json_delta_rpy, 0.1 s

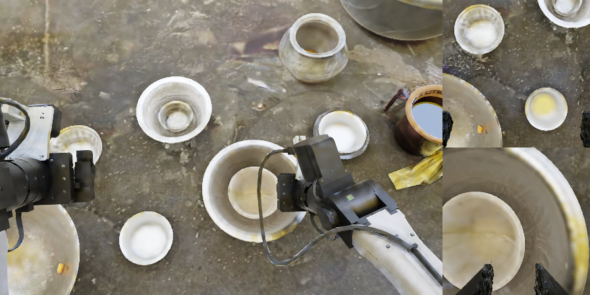R 291 -110 104, 42 20 -89, 4 -98 -21, 33. L 270 264 297, 45 -2 -89, -2 -100 2, 94. Camera 57 34 825, 42 -2 -91, -5 -100 0

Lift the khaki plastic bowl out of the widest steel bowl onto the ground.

{"right": {"position": {"x": -1.4, "y": 0.1, "z": -1.2}, "rotation": {"roll": 0.1, "pitch": 0.4, "yaw": 0.1}, "grip": 0.34}}
